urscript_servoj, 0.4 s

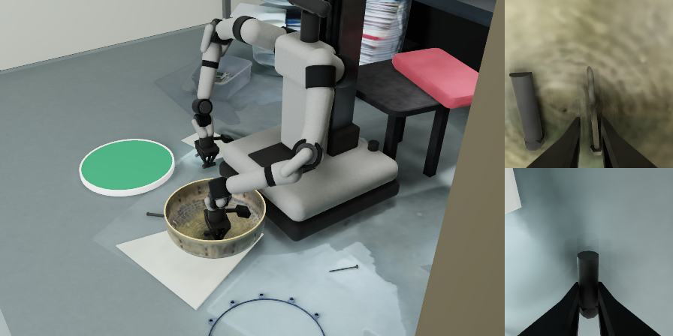R joints -24 77 -75 -99 -90 -23 -19, 181 -347 25, 0 0 -100, 9 100 0, 15. L joints -25 20 -47 -76 -96 -63 -47, 389 70 39, -1 -1 -100, 27 96 -1, 17. Camera 1105 1315 1300, -47 -68 -56, -82 57 0
servoj([-0.4249, 1.3393, -1.3121, -1.7219, -1.5708, -0.4057, -0.3381]) # right
rq_move(214) # right
servoj([-0.4354, 0.3566, -0.8180, -1.3197, -1.6674, -1.0971, -0.8180]) # left
rq_move(207) # left

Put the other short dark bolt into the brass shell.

servoj([-0.6539, 1.5942, -1.3924, -2.0251, -1.4489, -0.5289, -0.4100]) # right
rq_move(255) # right
servoj([-0.5507, 0.6239, -0.8823, -1.6549, -1.2165, -1.0707, -1.1038]) # left
rq_move(168) # left
